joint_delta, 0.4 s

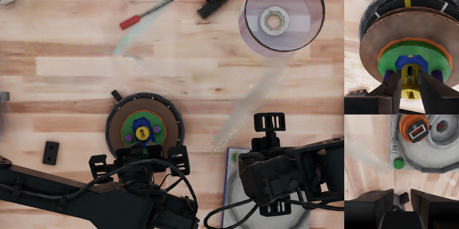R joints 16 83 60 -46 0 14, -89 -152 130, -10 32 -94, -99 -5 9, 21. L joints -19 121 103 -75 -27 61, -57 58 110, 44 -7 -90, -12 98 -13, 16. Camera 4 6 856, 0 0 -100, 1 -100 0

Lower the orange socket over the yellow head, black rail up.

R544388392558515474526 L491483547454518474501
